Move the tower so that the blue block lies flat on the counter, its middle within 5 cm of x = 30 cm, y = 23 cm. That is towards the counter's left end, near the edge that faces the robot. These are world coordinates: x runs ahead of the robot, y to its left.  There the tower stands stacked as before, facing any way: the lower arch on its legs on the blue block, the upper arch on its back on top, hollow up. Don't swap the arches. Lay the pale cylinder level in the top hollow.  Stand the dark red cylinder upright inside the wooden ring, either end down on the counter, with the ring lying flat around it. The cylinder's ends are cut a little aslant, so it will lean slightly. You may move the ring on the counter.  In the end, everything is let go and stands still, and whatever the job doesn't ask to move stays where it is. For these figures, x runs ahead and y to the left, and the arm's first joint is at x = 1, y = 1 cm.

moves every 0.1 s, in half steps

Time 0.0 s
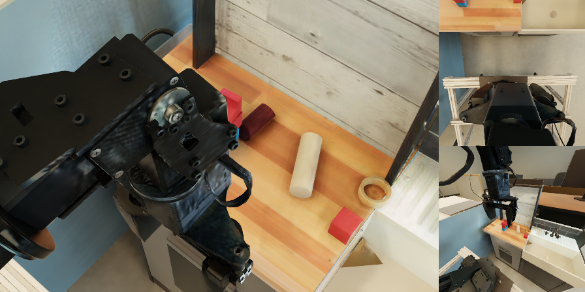C557 R494589284507600500422506563056

R496514515506492501492
R495528531514484500492
R494544546522484498495
R491552552528484497500
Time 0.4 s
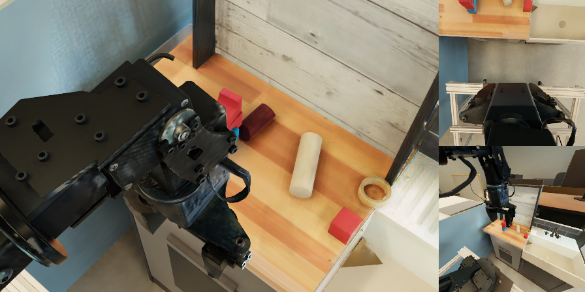C557 R494594289507600507419501558049

R490534536520488499500
R492534534524488498500
R492542548534486496500
R490550550536492496500
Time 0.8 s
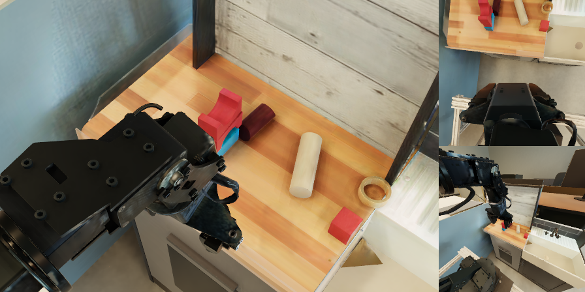C557 R492604299508595529415491552049

R490550550538498497500
R490552548535500500500
R492554548529502503500
R491536532517500503500
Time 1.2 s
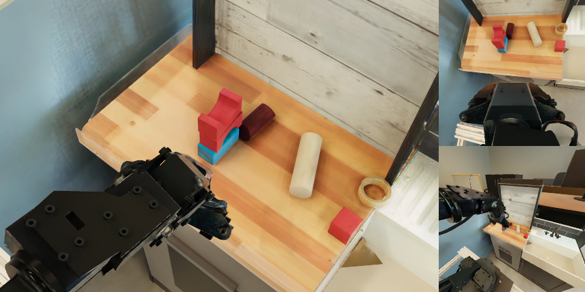C557 R491613308510585551416480550049

R489538532513500504500
R492546546519504505500
R488560549515506506500
R488562547509504505500
